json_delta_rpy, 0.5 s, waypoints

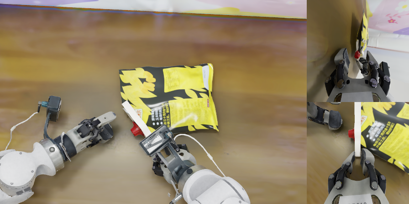R 387 -14 24, 58 52 -63, 66 -75 -1, 16. L 440 102 43, 62 -73 -30, 19 -23 96, 52. Camera 178 -16 1055, 30 2 -96, 6 -100 0

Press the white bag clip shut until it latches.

{"right": {"position": {"x": 0.0, "y": 0.0, "z": -0.1}, "rotation": {"roll": -0.1, "pitch": 0.0, "yaw": 0.0}, "grip": 0.00}, "left": {"position": {"x": 13.8, "y": -13.9, "z": -0.3}, "rotation": {"roll": 0.0, "pitch": -0.1, "yaw": 0.2}, "grip": 0.42}}
